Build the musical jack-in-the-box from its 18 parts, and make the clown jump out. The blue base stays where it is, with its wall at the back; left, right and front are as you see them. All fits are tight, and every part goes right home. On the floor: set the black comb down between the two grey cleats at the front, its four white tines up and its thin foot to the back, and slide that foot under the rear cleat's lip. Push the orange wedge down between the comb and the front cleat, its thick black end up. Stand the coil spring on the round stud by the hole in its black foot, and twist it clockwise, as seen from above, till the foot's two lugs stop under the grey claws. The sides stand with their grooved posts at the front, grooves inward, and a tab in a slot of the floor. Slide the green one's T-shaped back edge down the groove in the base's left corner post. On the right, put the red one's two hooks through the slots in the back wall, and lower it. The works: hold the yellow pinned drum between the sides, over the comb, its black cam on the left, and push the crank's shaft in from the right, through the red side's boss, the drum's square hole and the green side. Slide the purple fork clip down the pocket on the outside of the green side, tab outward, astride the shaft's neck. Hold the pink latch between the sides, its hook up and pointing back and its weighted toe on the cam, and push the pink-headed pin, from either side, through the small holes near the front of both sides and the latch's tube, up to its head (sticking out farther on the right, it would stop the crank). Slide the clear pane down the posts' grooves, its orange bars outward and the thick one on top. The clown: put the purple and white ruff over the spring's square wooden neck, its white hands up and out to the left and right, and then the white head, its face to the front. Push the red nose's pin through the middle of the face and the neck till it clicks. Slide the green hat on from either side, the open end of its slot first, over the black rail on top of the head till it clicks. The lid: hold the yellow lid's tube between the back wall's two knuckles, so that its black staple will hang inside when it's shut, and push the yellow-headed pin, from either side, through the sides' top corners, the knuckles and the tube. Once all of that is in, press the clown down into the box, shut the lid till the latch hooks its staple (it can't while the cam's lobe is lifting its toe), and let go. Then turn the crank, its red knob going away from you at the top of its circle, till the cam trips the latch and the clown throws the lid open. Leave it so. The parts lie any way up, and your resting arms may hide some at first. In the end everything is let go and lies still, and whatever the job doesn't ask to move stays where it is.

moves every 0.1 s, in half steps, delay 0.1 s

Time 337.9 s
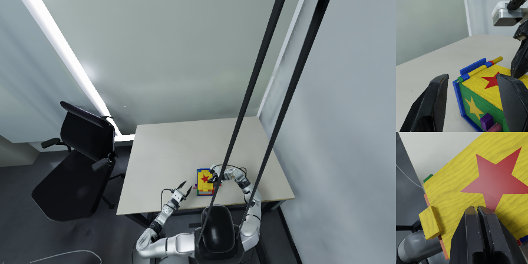C549 R511743354425566499540546580000e568711320 L484724345561496579578518440039e437715269

R507516497496502495500 L464494499501520506500
R504508498498500496500 L470492500502516504500
R502502497498500499500 L474488501504512505500
R501498498 L477488501505510504500
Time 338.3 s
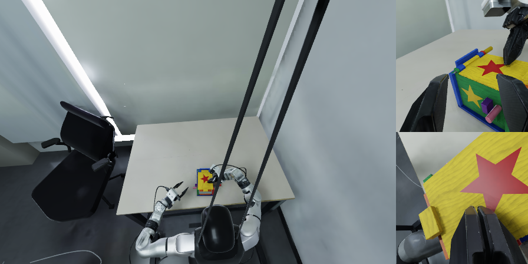C549 R511743354425566499540546579000e568711320 L479726344571501570569519430039e437714269

R500496500500500500500 L482488501503508502500
R500492500 L485484504506504499500
R500486500 L490484503
R500484500 L494484505
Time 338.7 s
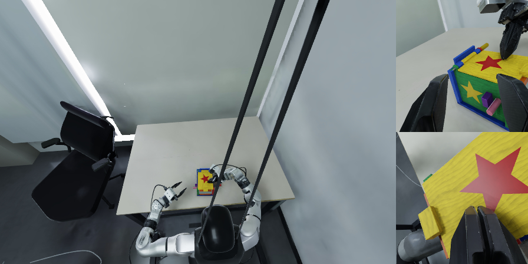C549 R511742354426567499540546579000e568711320 L477726343575502566565520427039e437714270

R501490498 L495484504
R503496500 L495484504
R500496500 L495486504
L495486504
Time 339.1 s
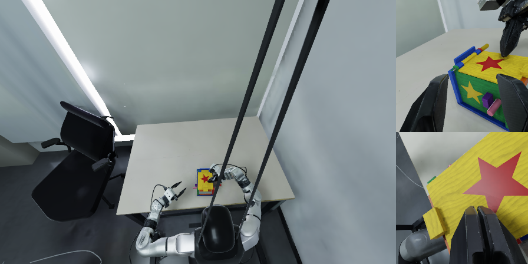C549 R511741354426567500540546579000e568710321 L477726343575501566565520427039e437714270

L496490502
L499494502
hold
hold
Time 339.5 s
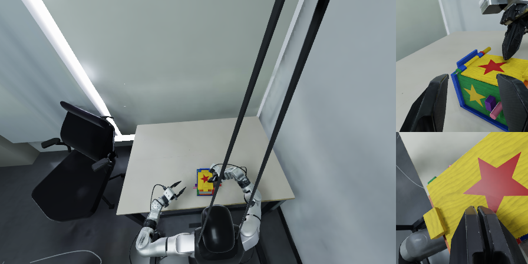C549 R511741354425567500540546579000e568710320 L476724344574500567565521427039e437714270

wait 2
R517500500507496500500
R536502501513494499500
R560508502524486500531
R576516504533482499531
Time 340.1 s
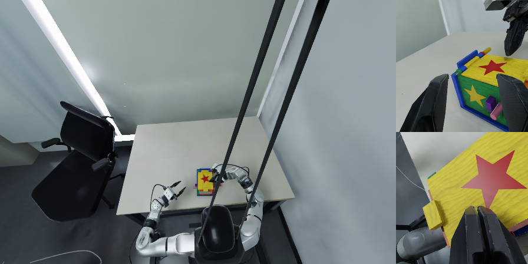C549 R515740354424565501538543582005e572710319 L476724344574500567565521427039e437714270

R575518502540476499521
R565516503544472500500
R554520504546472501500
R547524507547472500500
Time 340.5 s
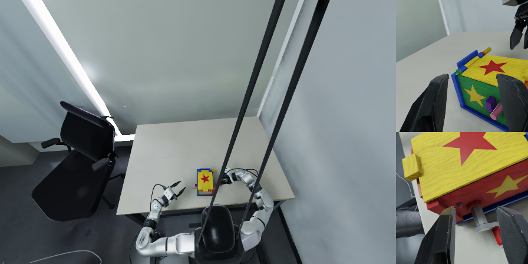C549 R528742355423564507527523593030e582711312 L476724344574500567565521427039e437714270

R537534507547472500500
R535538510549474501500
R532552511549476501500
R529560511549476501500
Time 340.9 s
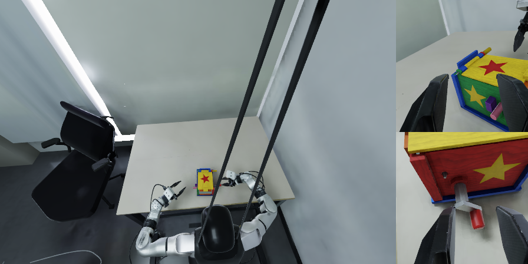C549 R535749356420560511512497599030e585715307 L476724344574500567565521427039e437714270

R525560510540480499500
R524556508531484498500
R520536502517492497500
R516520499508496496500
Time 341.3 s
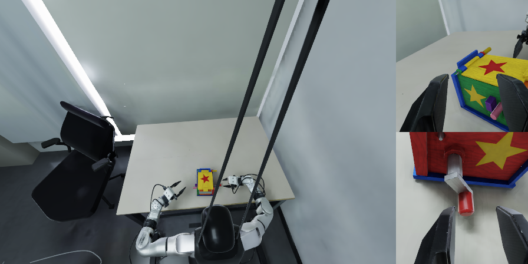C549 R537757357418555515501475597030e583722306 L476724344574500567565521427039e437714270

R511510495
R506510495
R506508495
R506508495
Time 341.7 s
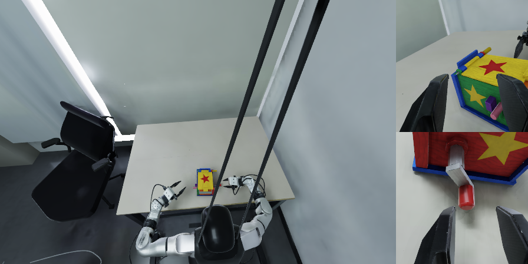C549 R538758357418555515500473596030e582723306 L476724344574500567565521427039e437714270

R505506496
R502504497
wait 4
R489512502
R479520502
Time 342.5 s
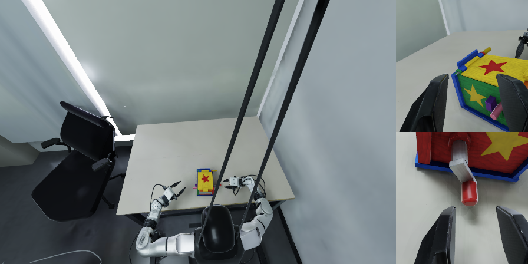C549 R539759357418556515499473596030e582723306 L476724344574500567565521427039e437714270

R475524504497500500500
R485514504
R486510505
R486510505
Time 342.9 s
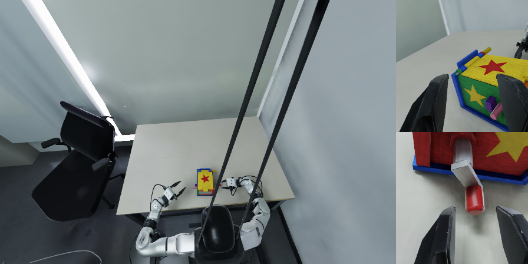C549 R535763357418556514499475597030e580725307 L476724344574500567565521427039e437714270

R482510504
R482508504
R485506504
R486506505
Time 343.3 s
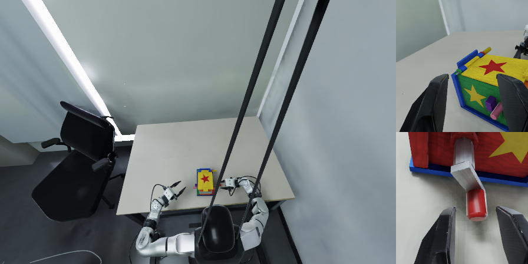C549 R533764357418556514499475597030e578726308 L476724344574500567565521427039e437714270

R486508505
R489504505501500498495
R493500503501500498495
R496498502501500498494
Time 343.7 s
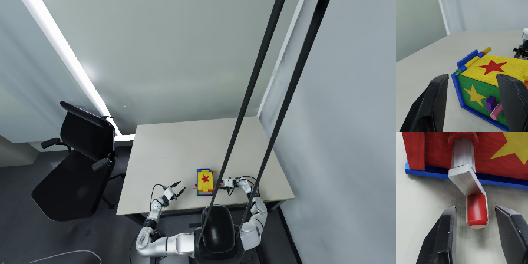C549 R531766358419556514499475597027e577726308 L476724344574500567565521427039e437714270

R496498502502500501494
R496500502502500501494
R496500502502500501494
R497500500500500500494
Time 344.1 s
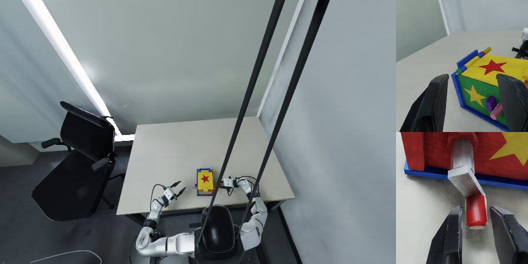C549 R531766358419556515500474597019e577726308 L476724344574500567565521427039e437714270

R497498500500498500494
R497498500500498500494
R500500500500500500495
R501500498500500500507
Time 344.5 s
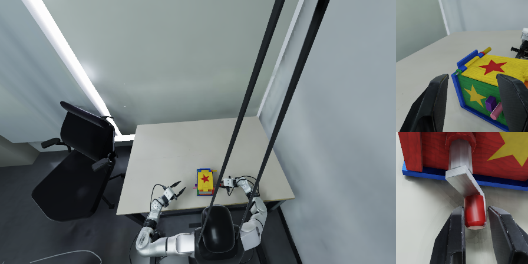C549 R531765358419556515499474597017e577726309 L476724344574500567565521427039e437714270

hold
hold
hold
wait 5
R500504490
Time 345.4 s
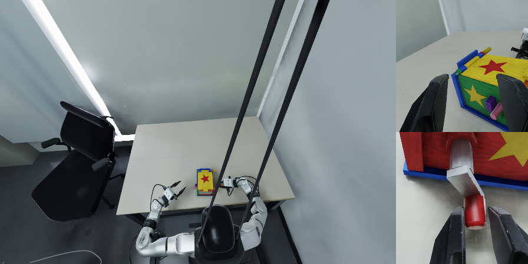C549 R531765358419556515499474597017e577726308 L476724344574500567565521427039e437714270

R499508482
R498506476
R498502476
R496498475
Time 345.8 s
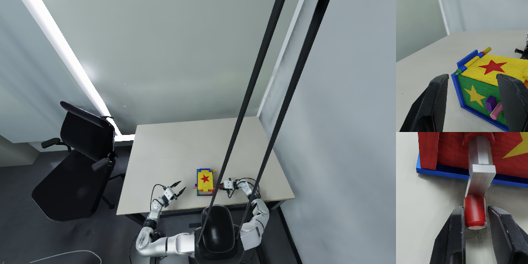C549 R531767354419557514499474597017e580726306 L476724344574500567565521427039e437714270

R496494475
R496488475
R496484478
R497480480
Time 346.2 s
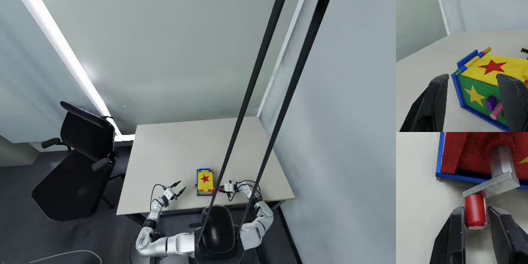C549 R531765350419557515499473596017e584725302 L476724344574500567565521427039e437714270

R495478484
R497484490
R497490498
R499496502
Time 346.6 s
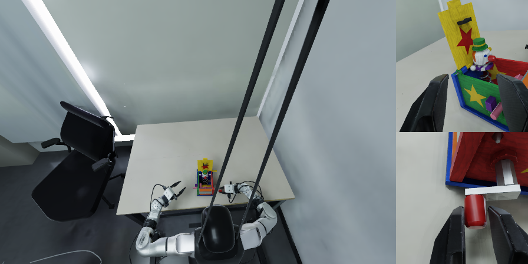C549 R531763348419557515499473596017e586723301 L476724344574500567565521427039e437714270

hold
hold
hold
hold
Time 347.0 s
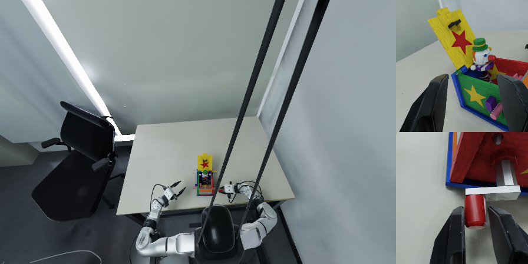C549 R531763347419557515499474596017e587723301 L476724344574500567565521427039e437714270

hold
hold
hold
hold
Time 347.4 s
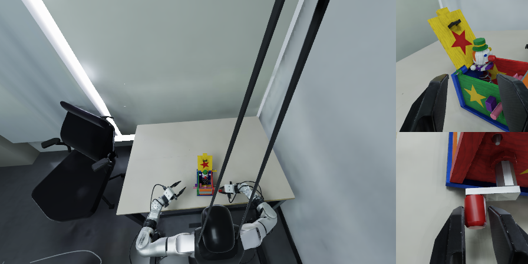C549 R531762347419556514499474597017e587723300 L476724344574500567565521427039e437714270

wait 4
R500500500500500500521
R500500497501498498521
R508496496501498498512
R516490495
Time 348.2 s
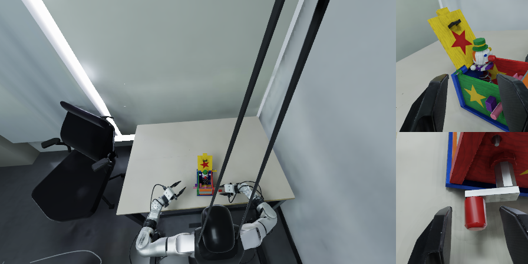C549 R531762347419556514499474597036e587723300 L476724344574500567565521427039e437714270

R530480492
R536474491
R539468491
R541466491
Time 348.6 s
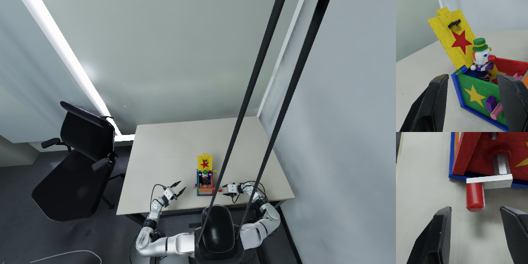C549 R537759346419557514499474597037e589720298 L476724344574500567565521427039e437714270

R535470493
R526476494
R514486498
R508494499
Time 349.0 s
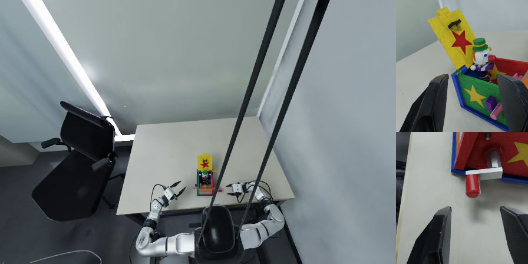C549 R542755345419556514499474597037e592717296 L476724344574500567565521427039e437714270

hold
R504500501
R504500501
R504502501
R504502501
hold
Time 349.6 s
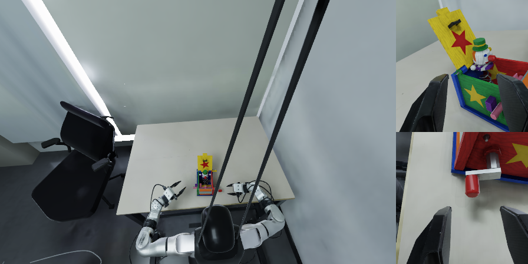C549 R543754345418556514498474596037e592717296 L476724344574500567565521427039e437714270

hold
hold
hold
hold
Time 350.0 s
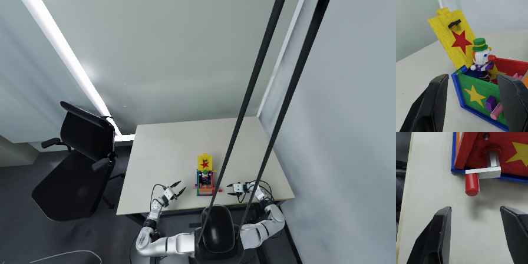C549 R543754345419556514499474596037e592717296 L476724344574500567565521427039e437714270

hold
hold
hold
hold
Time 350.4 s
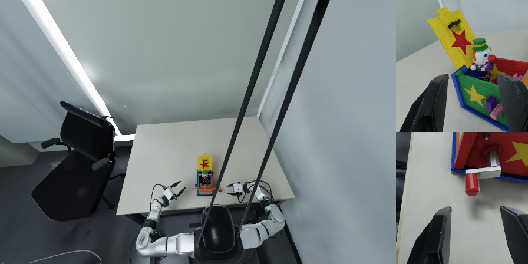C549 R543754345419556514499474596037e592717296 L476724344574500567565521427039e437714270

hold
hold
hold
hold
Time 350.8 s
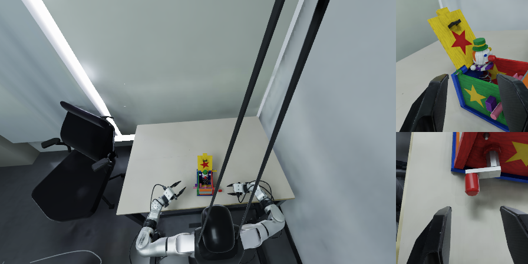C549 R543754345419556514499474596037e592717296 L476724344574500567565521427039e437714270

done
